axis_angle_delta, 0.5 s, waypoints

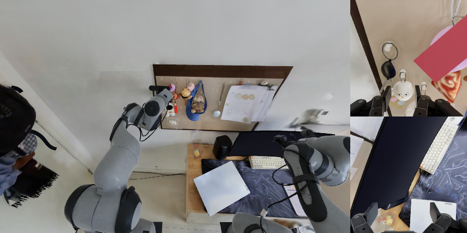R 356 -494 449, 49 1 -87, -79 -42 -45, 89. L 691 168 565, 86 -6 -50, -7 -100 -1, 44. Camera -63 75 1153, 70 1 -71, 0 -100 -2

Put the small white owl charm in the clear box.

right position: 0.0 0.0 0.0; gripper: 9.0
left position: 0.4 0.0 0.1; rotation: -0.04 -0.60 0.80 0.4; gripper: 4.5
